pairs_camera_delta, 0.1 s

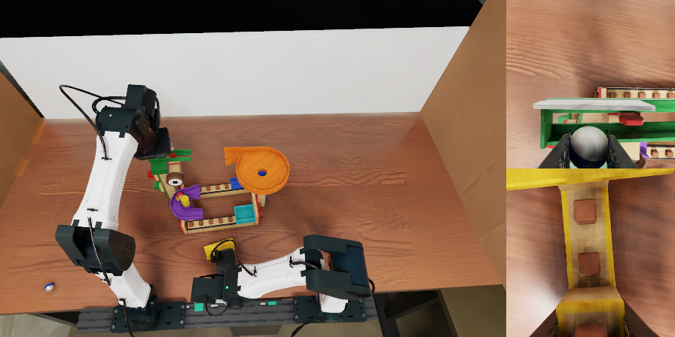R -72 328 901, -13 17 98, 95 -26 17, 31. L -267 -48 849, -5 17 98, 99 -12 7, 23. Camera 964, 0 -56 -83

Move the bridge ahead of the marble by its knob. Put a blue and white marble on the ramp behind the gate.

R: position x=+0 y=+0 z=+0 grip=-31 | L: position x=-1 y=+1 z=+3 rotation rx=+0.8 ry=-0.6 rz=+0.1 grip=-7
